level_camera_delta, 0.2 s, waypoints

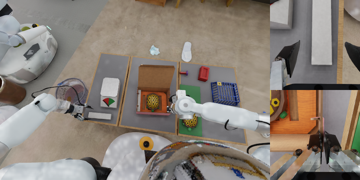R 234 872 183, 1 99 14, 100 0 -5, 5. L -318 882 161, 53 85 -4, -9 1 -100, 72. Camera 1183, -1 93 36, 100 1 0

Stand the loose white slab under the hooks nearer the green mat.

R500500500500500500495 L498529497499500500499
